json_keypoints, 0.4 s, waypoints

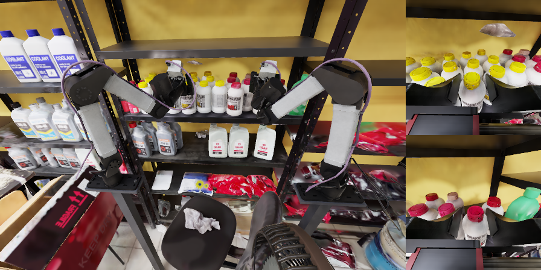R 393 -211 157, 92 -28 28, -29 -96 -3, 63. L 395 151 155, 94 -25 24, -25 -97 0, 64. Camera -416 -8 443, 80 9 -59, 9 -100 -3
{"right": {"points": [282.9, -176.8, 122.9, 404.9, -170.8, 157.9, 381.1, -250.7, 155.4]}, "left": {"points": [282.6, 180.2, 126.2, 384.7, 110.1, 155.0, 406.0, 191.3, 154.9]}}

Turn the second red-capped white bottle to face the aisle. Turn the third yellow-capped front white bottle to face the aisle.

{"right": {"points": [284.4, -171.8, 120.3, 406.2, -161.5, 155.8, 384.3, -243.0, 154.1]}, "left": {"points": [283.1, 183.2, 125.6, 385.6, 113.6, 154.2, 406.5, 195.1, 153.8]}}
